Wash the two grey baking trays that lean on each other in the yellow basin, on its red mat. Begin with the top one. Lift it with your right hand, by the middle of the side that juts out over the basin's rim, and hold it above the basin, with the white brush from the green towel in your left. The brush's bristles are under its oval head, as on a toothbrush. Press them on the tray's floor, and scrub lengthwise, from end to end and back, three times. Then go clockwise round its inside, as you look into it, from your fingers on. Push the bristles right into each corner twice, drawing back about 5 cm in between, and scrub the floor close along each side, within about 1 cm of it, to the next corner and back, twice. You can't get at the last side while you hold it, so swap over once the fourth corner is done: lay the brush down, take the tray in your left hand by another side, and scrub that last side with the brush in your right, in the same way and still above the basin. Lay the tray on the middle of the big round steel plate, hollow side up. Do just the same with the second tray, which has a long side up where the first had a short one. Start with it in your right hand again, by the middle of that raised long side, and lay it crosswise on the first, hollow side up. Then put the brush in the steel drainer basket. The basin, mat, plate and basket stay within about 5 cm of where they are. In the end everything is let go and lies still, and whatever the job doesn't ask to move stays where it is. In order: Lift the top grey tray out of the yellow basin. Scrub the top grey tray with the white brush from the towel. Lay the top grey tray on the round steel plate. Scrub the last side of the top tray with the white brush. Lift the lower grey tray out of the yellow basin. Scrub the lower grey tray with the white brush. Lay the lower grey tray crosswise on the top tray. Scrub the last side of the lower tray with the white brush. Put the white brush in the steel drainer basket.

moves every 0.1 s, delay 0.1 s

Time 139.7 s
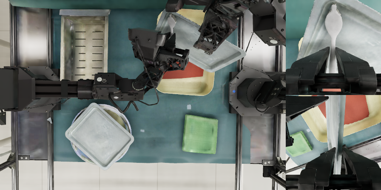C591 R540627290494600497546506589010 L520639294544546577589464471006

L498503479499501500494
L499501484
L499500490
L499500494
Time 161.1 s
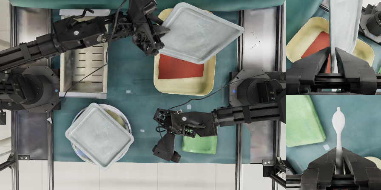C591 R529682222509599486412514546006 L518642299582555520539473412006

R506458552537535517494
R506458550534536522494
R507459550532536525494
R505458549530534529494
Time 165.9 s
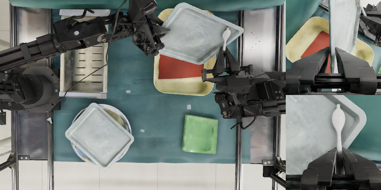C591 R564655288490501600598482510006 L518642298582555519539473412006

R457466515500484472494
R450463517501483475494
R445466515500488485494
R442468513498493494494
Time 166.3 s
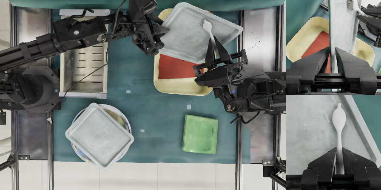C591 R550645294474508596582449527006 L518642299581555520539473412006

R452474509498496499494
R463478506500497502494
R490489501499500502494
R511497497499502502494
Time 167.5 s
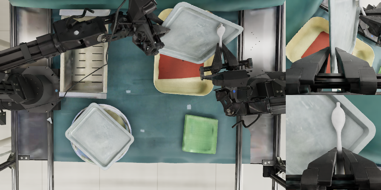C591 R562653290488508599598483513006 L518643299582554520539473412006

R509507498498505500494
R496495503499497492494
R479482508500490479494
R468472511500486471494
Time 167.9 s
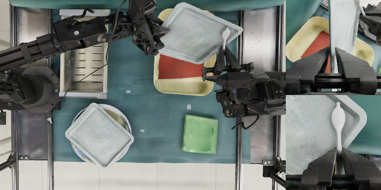C591 R564655289492510599598482510006 L518643299581555519539473412006

R456465514501484472494
R449461515501483476494
R445464514500488486494
R443467512498493495494
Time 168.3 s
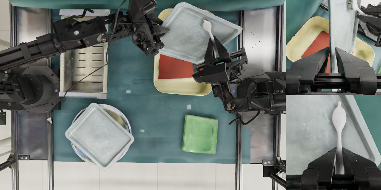C591 R550645294478516596582449527006 L518643299581555520539473412006

R452474507498497500494
R462479505498499502494
R482483494498501502494
R497487484499502502494
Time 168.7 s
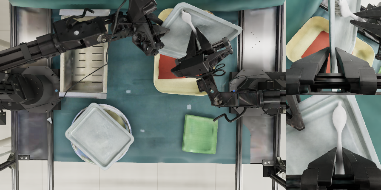C591 R535638297475518595579447531006 L518643299581555520539473412006

R504492479
R503497477
R501497486
R501498493
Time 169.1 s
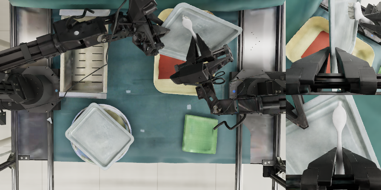C591 R536636291477518596580447529006 L518643299581555519539473412006

R500498498
R500498498
R500498498
R500498498
R500497498
R500498499
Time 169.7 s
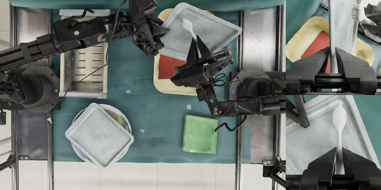C591 R536636291477518596580448529006 L518643299581555519539473412006

R500498499
hold
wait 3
R501494486499500499494
R503488472498500498494
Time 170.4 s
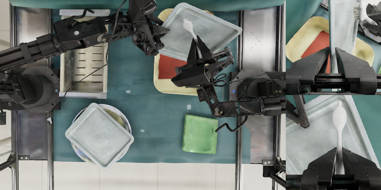C591 R536636290477518595580448530006 L518643299581555519539473412006

R504497455491498486494
R505511447484496474494
R502526446478489464494
R498537448475483459494
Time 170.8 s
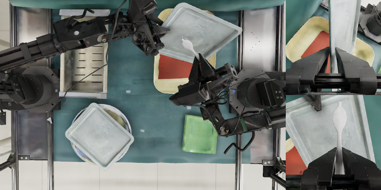C591 R537636275478535591566437540006 L518643299581555519539473412006

R494542453475477459494
R491543456476474461494
R489542455477469464494
R489542454477467466494
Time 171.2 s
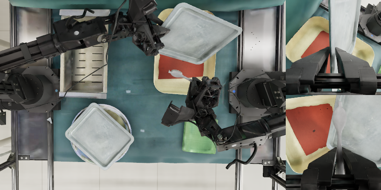C591 R535650258482570569514432572006 L518643299581555519539473412006

R488541453477464470494
R487539453476463473494
R487538452474461477494
R487538451473460480494
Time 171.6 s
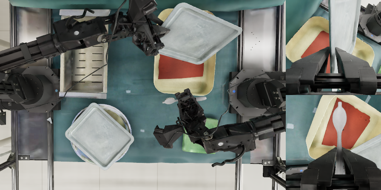C591 R532664242487591539454460579006 L518643299581555519539473412006

R485537449471459485494
R485536447470459488494
R484537445467460493494
R485538444465461496494
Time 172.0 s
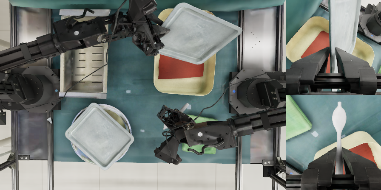C591 R527678224496600501412496548006 L518643299581555519539473412006

R483541445463464502494
R482543445462468506494
R482548454467478507494
R485553463472487507494
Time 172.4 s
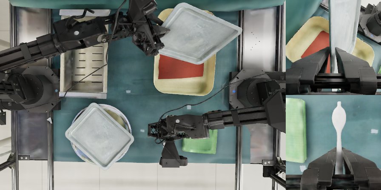C591 R521692205502592460400502499006 L518643299581555519539473412006

R491548478482496503494
R497542490490501499494
R499531498495503498494
R500524501497503498494
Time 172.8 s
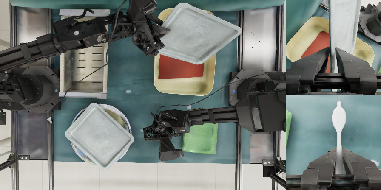C591 R518709197503583444401496489006 L518643299581555519539473412006

R501514502498503499494
R500506502498503499494
R500501502498503499494
R501500502
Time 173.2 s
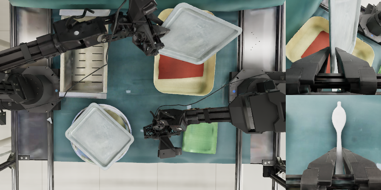C591 R518713196503582443401496490006 L518643299581555519539473412006

R501501503
R500500502
R500500503
hold
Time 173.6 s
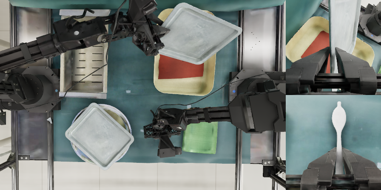C591 R518713197503582442400497491006 L518643299581555519539473412006

hold
hold
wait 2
R500499499500499500514
R500499499500499500513
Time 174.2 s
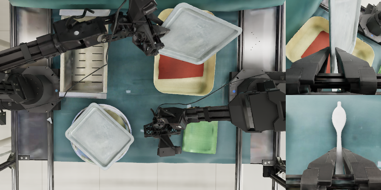C591 R518713197503581442400497492007 L518643299581555519539473412006

R500500499500500500509
hold
hold
hold
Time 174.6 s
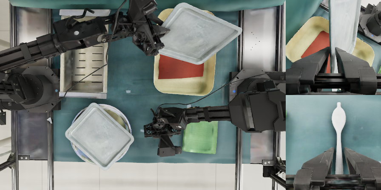C591 R518713197503581442400498492017 L518643299581555519539473412006

R497492500500500501520 L496499500498501499494
R496484500500500501520 L491498501496501499494
R502469499500499501511 L480497499491503499494
R507457498500499501500 L470497498487505499494
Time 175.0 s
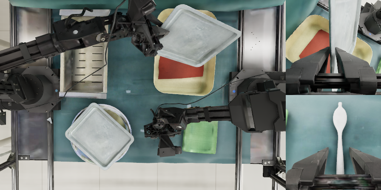C591 R519712197504582442400499491036 L517643298582555516537471412006

R522447501501499501500 L460496488480511499494
R537443503503498501500 L455496476474515499494
R555447505503497502500 L454498463471522501494
R567453506503496502500 L455500454470526502494
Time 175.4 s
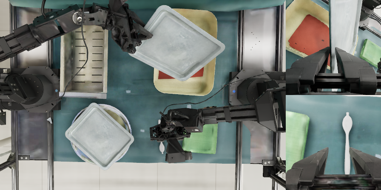C591 R527695199504583444400498491037 L503642293582556492524452416006

R574463509501498501500 L456505444471533506494
R575471512 L456505438473538509494
R568481513498501499500 L457511432477542513494
R561487513497502498500 L458519430479545516494
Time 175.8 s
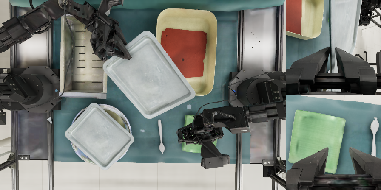C591 R551681202503583445401496489037 L488643275565553446499429429006

R541494508497502498500 L462526429484546518494
R525499505498502498500 L465529427487548519494
R511502502499502497500 L470535430491547518494
R504503501 L473539433494546518494
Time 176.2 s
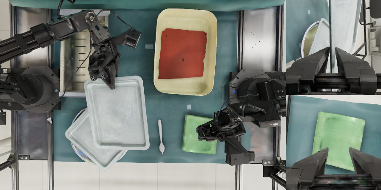C591 R565678204502582442401496490037 L474653251515551415483417447006

R501503500 L477546437497543516494
R500503500 L480551440499541514494
R500503500 L486553450500535510494
R500503500 L490552458500529507494
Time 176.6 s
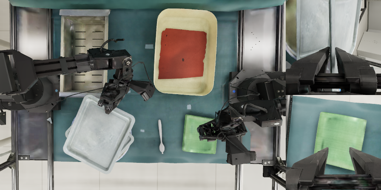C591 R566678204503581442401496490037 L467669229464549421473413458006

R500503500 L494543471499519505494
R500502500 L497535479499512504494
R501500500500500500500 L499525487499506502494
L500520490499503501494
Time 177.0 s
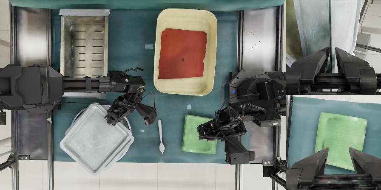C591 R566678204503581442400498491037 L466684219447550432467413462006

L499511494
L497504496498502502494
L496500498497502503494
L497499498497501503494
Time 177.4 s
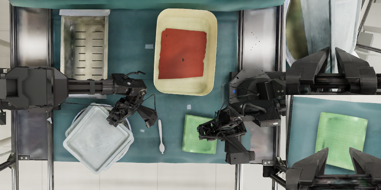C591 R566678204503581442400498491037 L466688218447551433466414462006

L496499497497502503494
L496499497497502503494
L497499498498501502494
L498499498
hold
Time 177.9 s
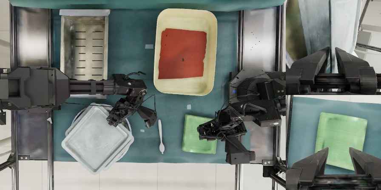C591 R566678204503581442400498491037 L465688217445549432467413464006

hold
hold
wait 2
L499510500
L497519499
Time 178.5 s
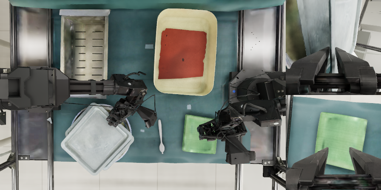C591 R566678204503581442400497491037 L465688217445548432468412464006

L496522499
L496521499
L497513500
L497506500
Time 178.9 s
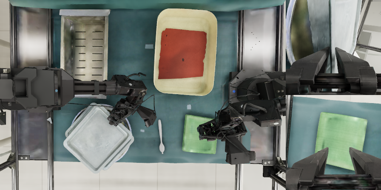C591 R566678204503581442400497491037 L465694217445548432467412464006

L497500500501500499514
L496497499501500499510
L497495500505500496517
L499494501508500493510
